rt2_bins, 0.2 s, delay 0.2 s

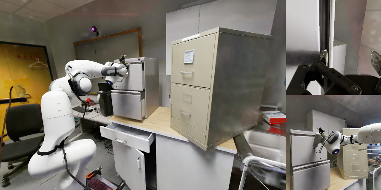R 754 223 672, 83 9 55, -55 -6 83, 81. Camera -168 -551 588, 81 54 -24, 54 -84 -5

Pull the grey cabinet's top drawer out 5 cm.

0 128 128 128 127 128 128 0
